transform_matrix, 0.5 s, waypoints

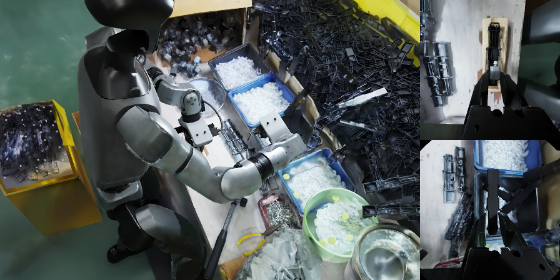R 342 -98 79, 22 52 -82, 97 -1 25, 20. L 148 0 40, -5 -37 -93, -100 4 4, 18. Camera -65 -563 995, 23 51 -83, 91 -41 0
right matrix: -0.123 0.968 0.219 0.342 0.852 -0.011 0.524 -0.098 0.509 0.251 -0.823 0.079; gripper: 0.020
left matrix: -0.024 -0.999 -0.049 0.148 -0.929 0.040 -0.369 0.000 0.370 0.037 -0.928 0.040; gripper: 0.018

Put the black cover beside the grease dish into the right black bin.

right matrix: -0.114 0.964 0.240 0.351 0.847 -0.031 0.530 -0.102 0.519 0.263 -0.813 0.083; gripper: 0.000
left matrix: -0.048 -0.998 -0.033 0.149 -0.925 0.057 -0.376 -0.009 0.378 0.013 -0.926 0.042; gripper: 0.000
